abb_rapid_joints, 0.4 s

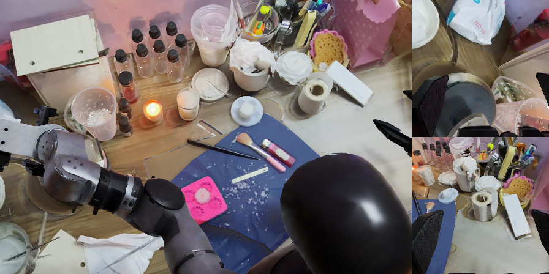R joints 5 -26 -57 -33 19 52 69, 230 -274 178, 88 38 -29, 39 -92 -5, 82. L joints -77 20 63 18 -10 77 38, 407 340 171, 62 35 -71, 75 -52 40, 82. Camera -43 183 987, 38 -14 -91, -35 -94 0
T_ROB_R: MoveAbsJ [5.3,-25.5,-57.1,-32.8,18.8,51.7,68.6], vmax, fine, tool0;
T_ROB_R: g_MoveTo 82.2;
T_ROB_L: MoveAbsJ [-76.7,20.0,62.9,17.5,-9.9,77.2,37.8], vmax, fine, tool0;
T_ROB_L: g_MoveTo 82.2;

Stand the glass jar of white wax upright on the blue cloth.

T_ROB_L: MoveAbsJ [-92.9,19.6,79.6,29.2,-3.8,70.8,59.9], vmax, fine, tool0;
